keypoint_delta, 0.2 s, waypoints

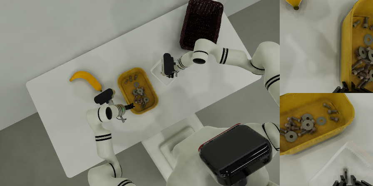R 146 968 219, -28 96 -2, -3 1 100, 17. L -54 957 18, 28 95 9, 85 -29 44, 9. Camera 1007, 0 99 10, 100 0 0

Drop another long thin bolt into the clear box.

R494463490495500499501500512 L500500500496501498504499502
